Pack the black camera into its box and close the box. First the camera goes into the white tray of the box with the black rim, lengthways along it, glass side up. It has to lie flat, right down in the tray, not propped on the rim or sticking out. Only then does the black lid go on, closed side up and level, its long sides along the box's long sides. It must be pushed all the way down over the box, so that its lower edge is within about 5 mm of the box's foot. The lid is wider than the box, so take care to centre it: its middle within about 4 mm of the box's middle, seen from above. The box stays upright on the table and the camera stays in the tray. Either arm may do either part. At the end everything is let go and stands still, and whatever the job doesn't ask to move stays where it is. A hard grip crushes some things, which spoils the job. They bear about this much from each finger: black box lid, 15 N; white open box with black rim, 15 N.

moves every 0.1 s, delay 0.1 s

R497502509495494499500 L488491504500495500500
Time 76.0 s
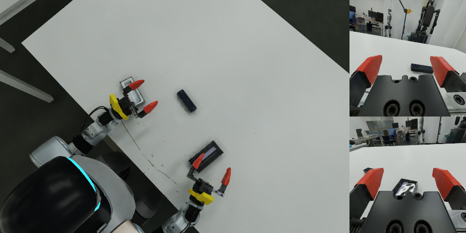C580 R530681248547499588588511454087e471682179 L475683303583490555553482417087e407688246

R493504518490488498500 L475482508500491500500
R488508531482480496465 L458471513500484500500
R485510537478475496465 L447464517501481500500
R484513540475473496479 L440464519501479500500
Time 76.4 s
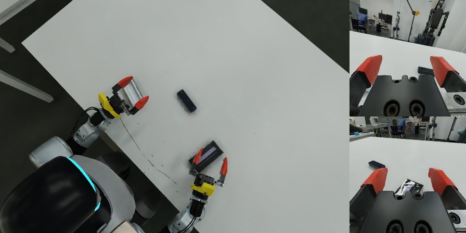C580 R527682256531510595595502469064e479680180 L464677306575491566564482425087e403686243

R484516539474474497500 L437466520501478500500
R485519537473474497500 L434473521501478500500
R486519535473474497500 L432479521501478500500
R487520534473475497500 L443488517501482500500
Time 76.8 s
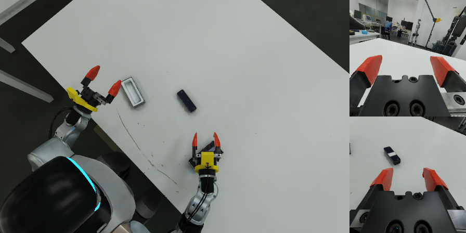C580 R520684272498536593599491506052e499675190 L442666313555490583581481445087e396682239

R488520534473475496500 L456495513501486500500e487489495
R489520533472475495500 L475499508501492500500e490492499
R491520533472475495500 L487501504501496501500
R494518525477481496500 L495500502
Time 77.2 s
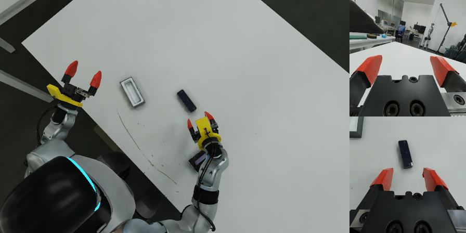C580 R513689287471563572590492543052e510665209 L430664316542489590588481456087e393678237

R500515516483487496500 L497500501
R505509506491494498500 L497501501
R506501503496499498500 L497501501
R506496502 L498500501
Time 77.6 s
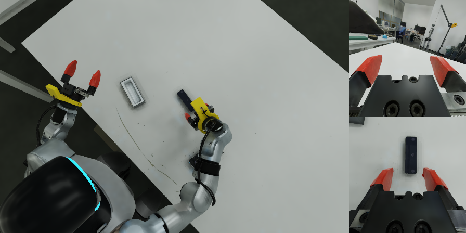C580 R511695292462576553582500558052e510657224 L429664317542489590588481457087e392678237

R503493504
R503492504
R503492504
R503493503
